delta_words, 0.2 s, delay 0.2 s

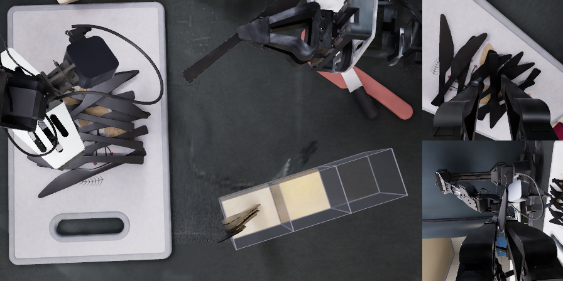R 48 488 146, -99 0 13, 0 100 -1, 3. L -201 666 71, 2 100 0, -61 1 79, 23. Camera 709, 2 100 7, 100 -2 0

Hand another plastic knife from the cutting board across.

R right 0 tipaway 0 close 3 L left 4 down 3 tipleft 1 open 1
